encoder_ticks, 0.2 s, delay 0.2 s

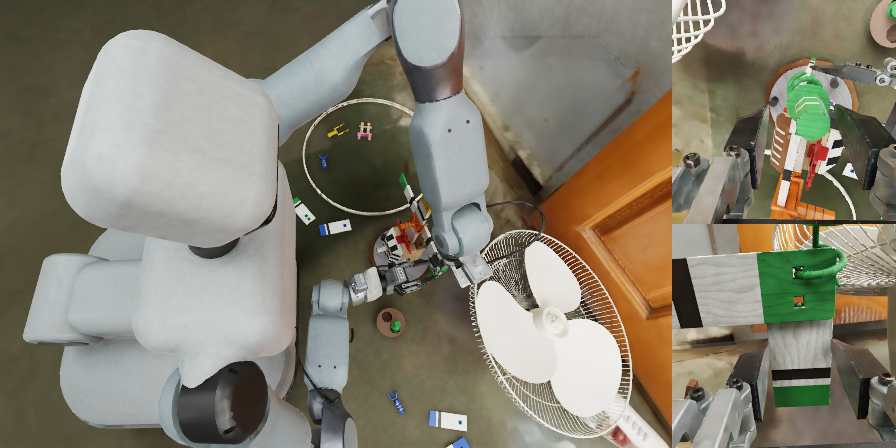R joints 141 -72 115 86 27 22 70, 432 85 273, 96 25 -7, 25 -97 0, 41. L joints -61 -81 116 -105 -122 40 -10, 440 75 363, 17 7 -98, -89 -42 -18, 43. Camera 159 -190 1290, 1 38 -93, 100 -3 0
3651,1231,3354,3030,2351,2293,2840,41,1349,1125,3364,848,660,2508,1937,43

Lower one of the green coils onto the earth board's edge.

3651,1231,3354,3030,2351,2293,2840,0,1338,1105,3376,843,648,2492,1941,44
